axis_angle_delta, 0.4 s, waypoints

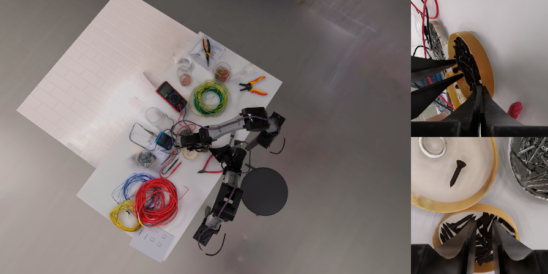R 290 -11 25, 24 20 -95, 66 -75 1, 15. L 213 -29 24, 80 -31 -51, -52 6 -85, 0. Camera 146 136 1351, 10 -15 -98, -83 -56 0

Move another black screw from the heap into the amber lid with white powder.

right position: -0.2 0.0 -0.2; rotation: 0.68 -0.73 0.08 0.2; gripper: 0.0
left position: -0.5 0.7 -1.4; rotation: 0.69 0.69 -0.21 3.0
